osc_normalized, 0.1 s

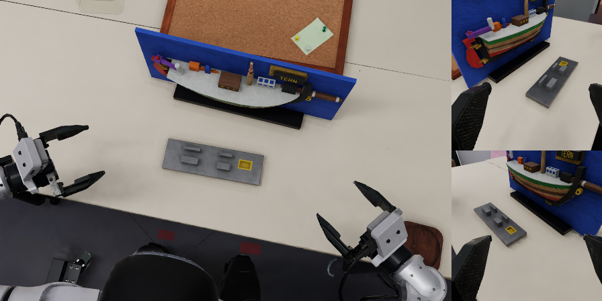R 241 -215 160, 62 76 -20, 77 -64 0, 81. L 244 211 162, 58 -79 -20, -81 -59 0, 81. Camera 82 -54 940, 26 5 -96, 20 -98 0

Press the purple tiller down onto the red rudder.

[0.000, 0.000, 0.000, 0.000, 0.000, 0.000, -1.00, 0.002, -0.001, 0.002, 0.000, 0.000, 0.000, -0.99]
